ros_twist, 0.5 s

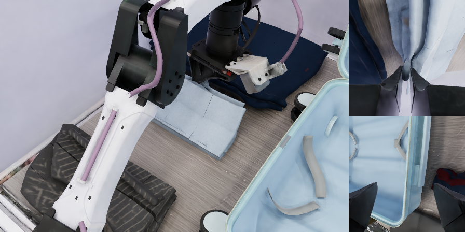R 306 -276 170, 65 47 -60, 13 -84 -52, 88. L 451 409 73, -11 1 -99, -99 4 11, 9. Camera -115 -12 698, 52 46 -72, 65 -76 -1

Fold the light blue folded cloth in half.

right_twist: {linear: {x: 0.000, y: 0.000, z: 0.000}, angular: {x: 0.00, y: 0.00, z: 0.00}}
right_gripper: {position: 0.088}
left_twist: {linear: {x: 0.022, y: -0.002, z: 0.009}, angular: {x: -0.01, y: -0.09, z: 0.00}}
left_gripper: {position: 0.028}
